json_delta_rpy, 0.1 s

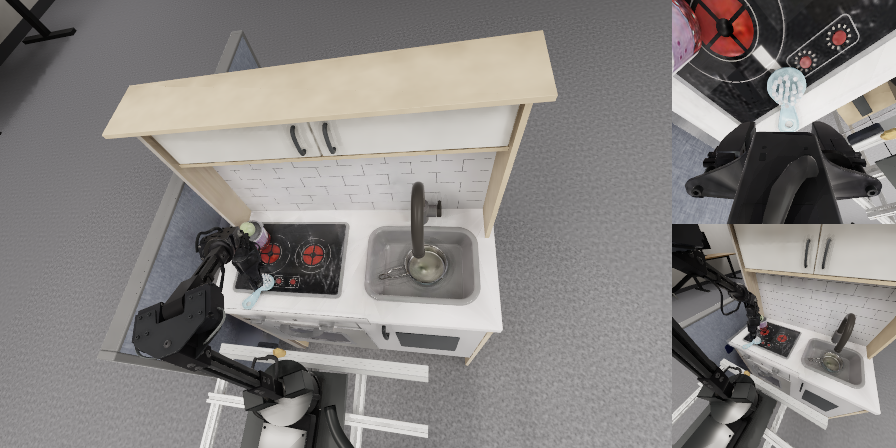R 216 149 73, -19 16 -97, -61 -79 -1, 47. Camera 5 -251 746, 44 28 -85, 15 -96 -24

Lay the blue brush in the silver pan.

{"arm": {"position": {"x": -0.5, "y": 0.1, "z": -2.4}, "rotation": {"roll": 0.3, "pitch": 0.3, "yaw": 0.7}, "grip": 0.91}}
